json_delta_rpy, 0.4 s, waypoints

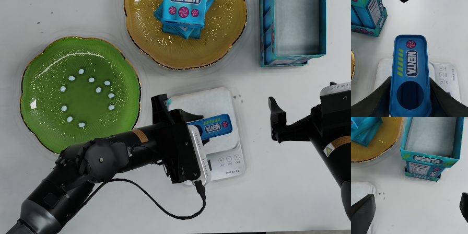R 317 -232 155, 61 13 -78, 20 -98 -1, 99. L 266 -53 137, 14 -70 -70, -98 -21 2, 34. Camera 288 -29 805, 0 2 -100, -4 -100 -2

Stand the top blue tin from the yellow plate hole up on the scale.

{"right": {"position": {"x": 0.3, "y": 0.3, "z": 0.0}, "rotation": {"roll": 0.0, "pitch": -0.1, "yaw": 0.0}, "grip": 1.00}, "left": {"position": {"x": 0.9, "y": -0.8, "z": -12.2}, "rotation": {"roll": -0.3, "pitch": -0.4, "yaw": 0.0}, "grip": 0.27}}
